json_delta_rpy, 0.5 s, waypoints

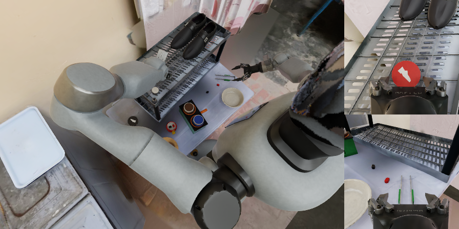R 359 -488 50, 55 60 -58, 74 -68 0, 86. L 546 -26 280, 39 -35 -85, -84 -52 -17, 79. Camera 88 256 1091, 27 -21 -94, -62 -79 0

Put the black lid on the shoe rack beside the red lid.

{"right": {"grip": 0.84}, "left": {"position": {"x": 1.0, "y": 1.4, "z": 63.5}, "rotation": {"roll": -0.2, "pitch": -0.1, "yaw": 0.0}}}
